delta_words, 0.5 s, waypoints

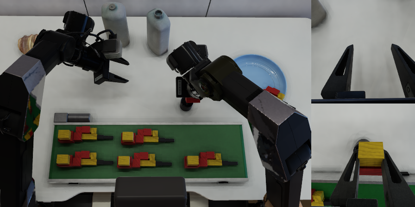R 119 768 331, 0 94 34, 100 0 1, 27. L -74 787 394, 77 64 0, 0 0 -100, 53. Camera 865, 2 94 35, 100 -2 0

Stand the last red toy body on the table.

R left 56 down 13 away 47 tipaway 31 tipleft 1 close 27 L open 1
